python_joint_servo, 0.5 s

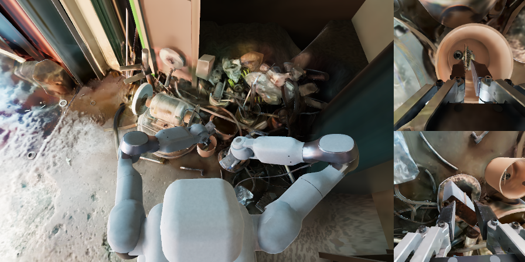R joints 37 40 -103 118 3 -26 -46, 362 -189 282, 13 3 -99, 75 65 12, 27. L joints -6 -81 80 -65 -96 41 -20, 527 -80 153, 24 -20 -95, -75 -66 -6, 10. Camera 10 18 1503, 39 -3 -92, -3 -100 2
right.servo_j([0.647, 0.701, -1.792, 2.057, 0.045, -0.454, -0.805])
right.gripper.move(0.027)
left.servo_j([-0.108, -1.419, 1.404, -1.143, -1.671, 0.714, -0.345])
left.gripper.move(0.010)

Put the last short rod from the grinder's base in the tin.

left.servo_j([-0.312, -1.311, 1.602, -1.389, -1.613, 0.740, -0.211])
left.gripper.move(0.017)
